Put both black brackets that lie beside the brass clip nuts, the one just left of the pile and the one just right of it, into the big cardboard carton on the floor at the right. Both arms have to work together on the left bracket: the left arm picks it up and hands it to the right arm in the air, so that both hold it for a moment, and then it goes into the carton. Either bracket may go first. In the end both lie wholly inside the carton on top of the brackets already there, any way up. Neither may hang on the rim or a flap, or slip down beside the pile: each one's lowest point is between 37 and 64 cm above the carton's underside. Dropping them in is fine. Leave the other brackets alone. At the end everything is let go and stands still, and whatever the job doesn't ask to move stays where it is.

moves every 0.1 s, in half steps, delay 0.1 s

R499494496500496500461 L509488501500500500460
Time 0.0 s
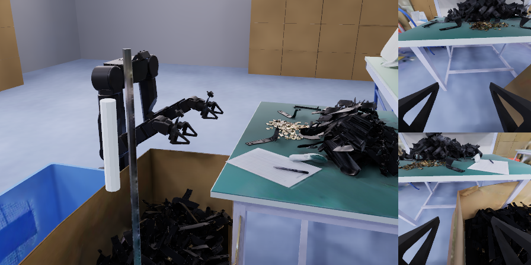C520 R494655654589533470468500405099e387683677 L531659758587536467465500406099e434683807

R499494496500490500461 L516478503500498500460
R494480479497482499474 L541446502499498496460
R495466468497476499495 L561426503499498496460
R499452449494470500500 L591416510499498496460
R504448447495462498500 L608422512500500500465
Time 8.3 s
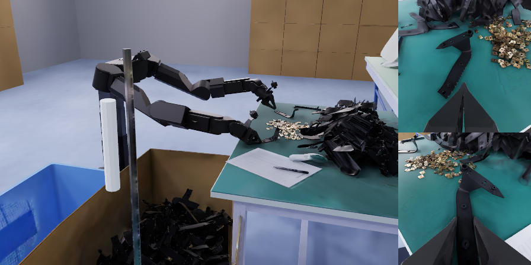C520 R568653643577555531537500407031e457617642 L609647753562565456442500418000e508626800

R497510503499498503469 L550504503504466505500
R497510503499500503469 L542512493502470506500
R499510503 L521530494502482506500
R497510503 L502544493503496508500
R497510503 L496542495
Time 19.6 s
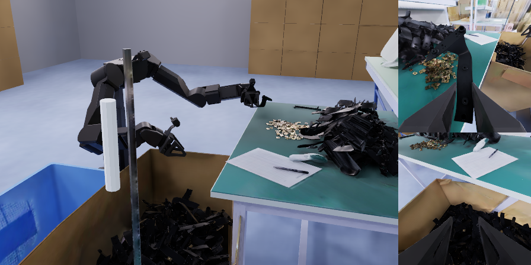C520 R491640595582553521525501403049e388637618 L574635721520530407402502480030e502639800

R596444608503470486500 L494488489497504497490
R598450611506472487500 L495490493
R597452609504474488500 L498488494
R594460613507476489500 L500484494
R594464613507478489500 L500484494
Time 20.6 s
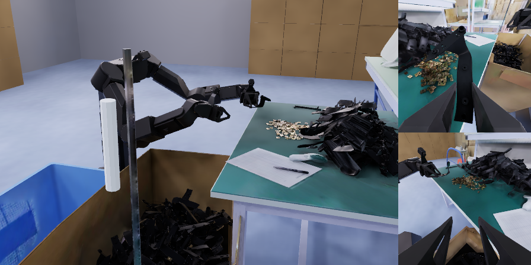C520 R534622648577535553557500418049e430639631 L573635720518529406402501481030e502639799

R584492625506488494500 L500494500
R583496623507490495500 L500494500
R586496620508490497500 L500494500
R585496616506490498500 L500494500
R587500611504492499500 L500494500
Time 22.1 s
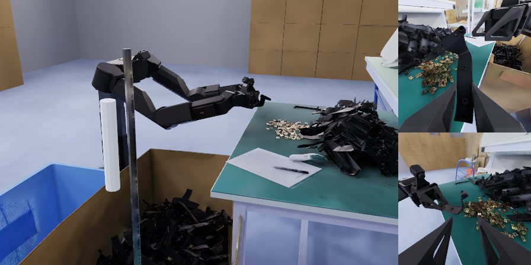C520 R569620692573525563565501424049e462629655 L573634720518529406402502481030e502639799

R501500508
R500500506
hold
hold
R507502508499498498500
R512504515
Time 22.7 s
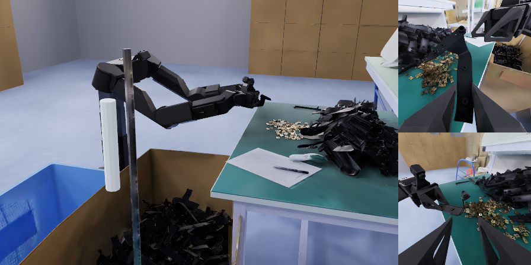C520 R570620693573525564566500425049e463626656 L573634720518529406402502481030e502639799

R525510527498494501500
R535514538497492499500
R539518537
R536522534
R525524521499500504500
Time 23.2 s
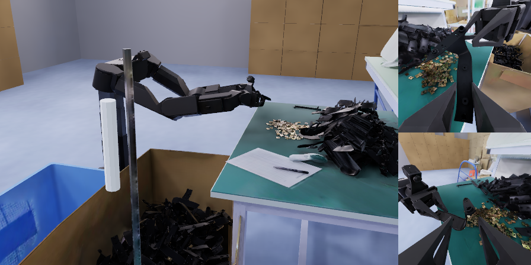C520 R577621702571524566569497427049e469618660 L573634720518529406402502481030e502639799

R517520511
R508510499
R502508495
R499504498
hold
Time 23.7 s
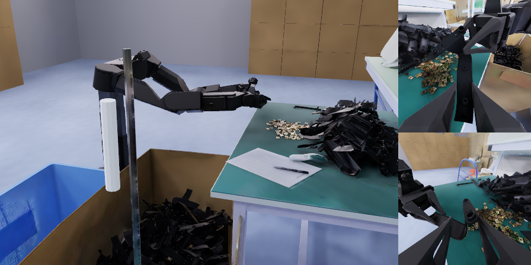C520 R580623704571525566569498427049e471613663 L573634720518529406402502481030e502639799

hold
R499502498500500500460
R499502498500500500460
R499502498500500500465
R499502498500500500486
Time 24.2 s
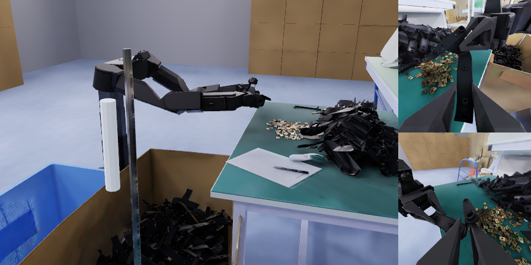C520 R579623704570525567569498428009e471613663 L573634720519529406402502481030e502639799

R501502496500500500491
R501502496500500500491
R501502496500500500491
hold
hold
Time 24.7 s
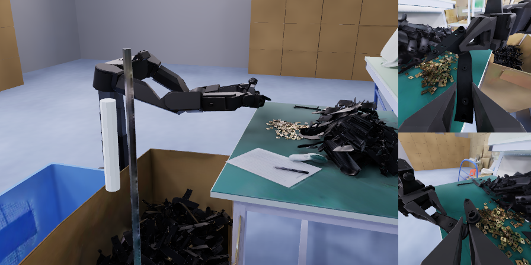C520 R579623704570525567569498428009e471613663 L573635720519529406402502481030e502639799

hold
hold
L498498501500500500531
L499500503500500500531
L500500500498500501527
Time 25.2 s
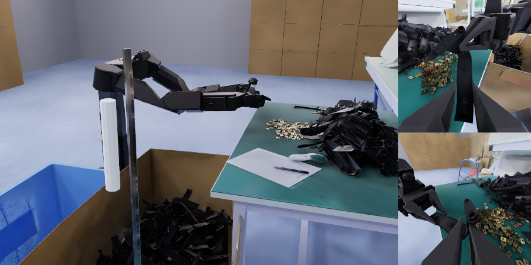C520 R579624704570525567569498428009e471612663 L573635720518529406402502481052e502639799

R500496500 L501500502498500501508
R500496500
R500496500
R500496500
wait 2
L498494507
L496488512
R493498486 L489476529
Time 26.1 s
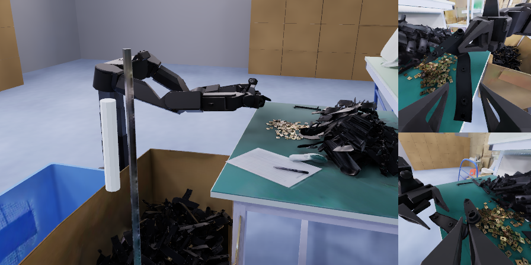C520 R579624704570525567569498428009e471613662 L572634720517529406402501483059e502639801

R484496474 L485460548
R463492439 L481464571502496495500
R447500413504502499491 L474474580
R431510385503506501491 L472482570
R422502377502508499491 L477486559
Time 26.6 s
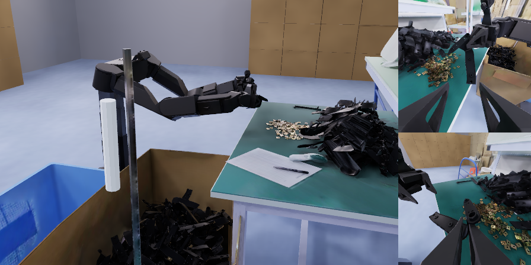C520 R570623688570529566569499427009e463621653 L567625734518529406402501482059e499642807

R418492379501508496491 L482490538
R417496381499508498491 L487496528
R415502382498510501491 L493500515
R412508381499512503491 L497504510
R410512381498514505491 L498504507
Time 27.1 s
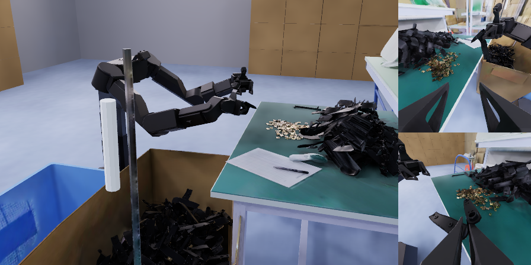C520 R550621659574530560563499423009e445632638 L565623739518528406402502482059e497643813

R408516382496514506491 L498504507
R406518387496516506491 L498506507
R402524389496518508491 L498506507
R396532395496518508491 L499504504
R392534401496520508491
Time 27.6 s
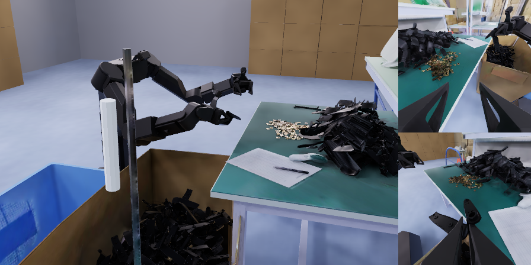C520 R528626631579537549553500415009e423638626 L564623739518529406402502482059e497643813

R385544412495522510491
R382550421493522511491
R380564439493524511492
R380572450494526513492
R390594466492524513491
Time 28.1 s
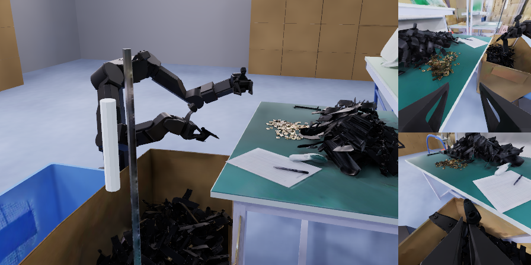C520 R500640612583547530533502406009e396644622 L564623740518529406402502482059e496643813

R404604471492524513492
R423616481497524514492
R433624486498524511492
R454610497501518508492
R466602506503514509492e466532536
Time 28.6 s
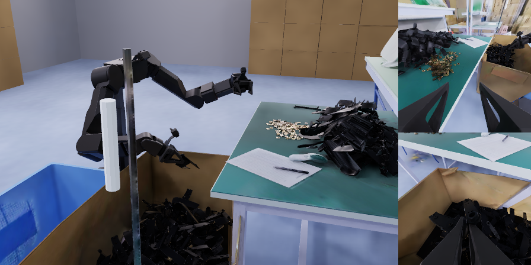C520 R483667605581558510513499401009e376652629 L564623740518529406402502482059e496643813

R480566503502510506492
R481552500502508506492
R488532502
R491522505
R491514499
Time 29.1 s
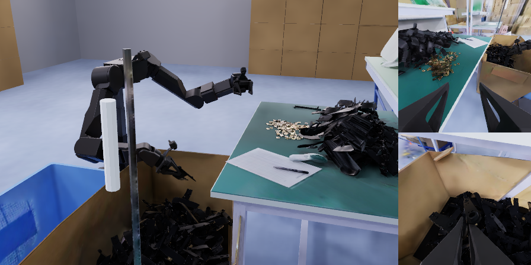C520 R481676605580559506508499400009e373656633 L564623740518529406402502482059e496643813

R491514499
R491514499
R491514499
R491512499
R496508499
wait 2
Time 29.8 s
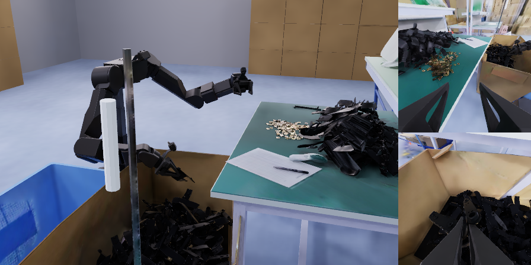C520 R480677606580560506507500400009e372657633 L564623740518529406402502482059e496643813

hold
hold
R500500500500500500540
R498502501500500500540
R500500500500500500540
R500502500500500500540
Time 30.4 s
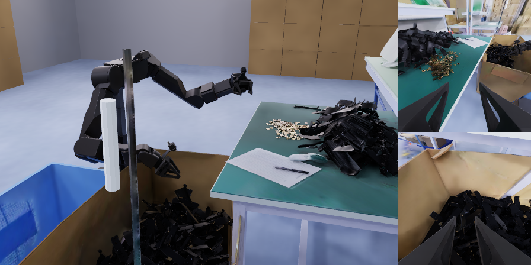C520 R480677605580560506507500400050e372657634 L564623740518529406402502482059e496643813

R500500500500500500530
R500500500500500500516
hold
hold
hold
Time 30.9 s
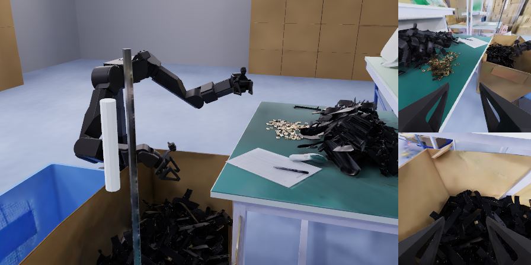C520 R480677605580560506507500400079e372657634 L564623740518529406402502482059e496643813

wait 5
R498488501
R498478501
R497448503
R495422504
R492406503494496496500
R493404498492498496500
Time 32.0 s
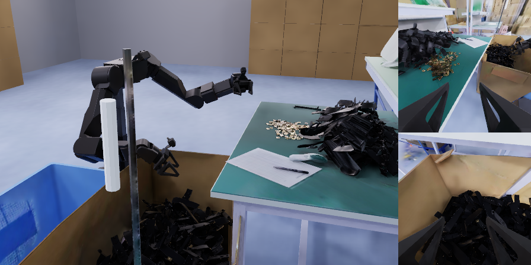C520 R478668606579561507506503400079e371655633 L564623740518529406402502482059e496643813

R496424501492498496500
R501440504494496494500
R503462501496498495500
R502474499
R503480501
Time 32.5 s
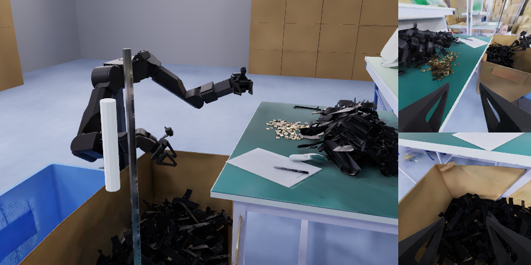C520 R477661606579561506506502400079e370653631 L564623740518529406402502482059e496643813

R503480501
R504480501
R504480501
R502484499
R502488499
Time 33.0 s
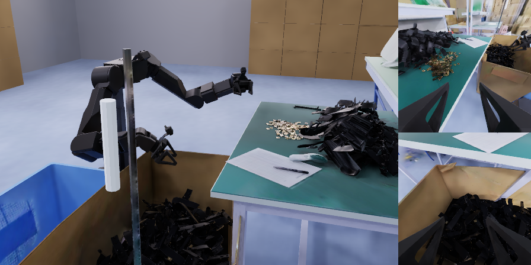C520 R477659606580560506507501400079e370653630 L564623740518529406402502482059e496643813

R502492499
R504494499
R502494499
hold
hold
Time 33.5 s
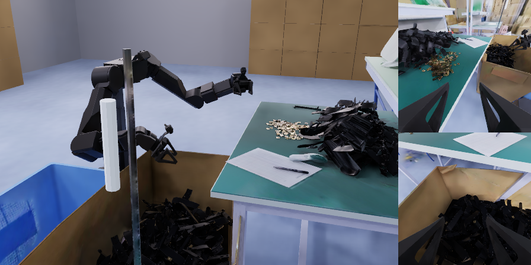C520 R477658606580560506507500400079e370652630 L564623740518529406402502482059e496643813

hold
hold
hold
hold
hold
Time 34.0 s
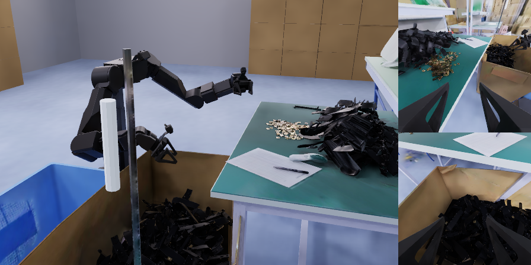C520 R477658606580560506507500400079e370652630 L564623740518529406402502482059e496643813

hold
hold
hold
hold
hold
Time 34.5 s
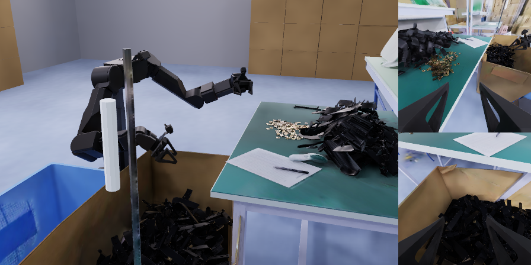C520 R477658606580560506507500400079e370652630 L564623740518529406402502482059e496643813

hold
hold
hold
hold
hold
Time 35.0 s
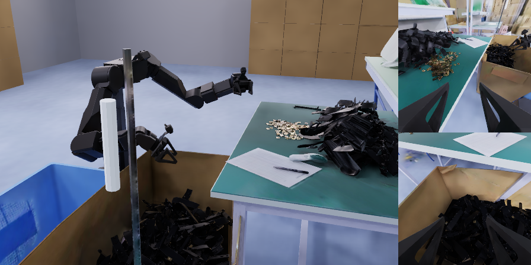C520 R477658606580560506507500400079e370652630 L564623740518529406402502482059e496643813

done
